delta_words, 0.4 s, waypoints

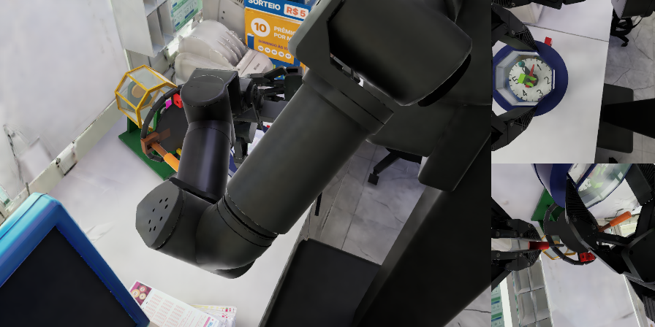R -13 663 791, -99 13 8, -10 -96 25, 16. L 21 735 654, 19 95 26, -24 30 -92, 92. Camera 847, 0 77 64, 100 0 0

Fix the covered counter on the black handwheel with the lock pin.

R right 0 tipaway 0 close 16 L right 13 up 9 near 9 tipaway 12 ccw 12 tipright 3 close 11
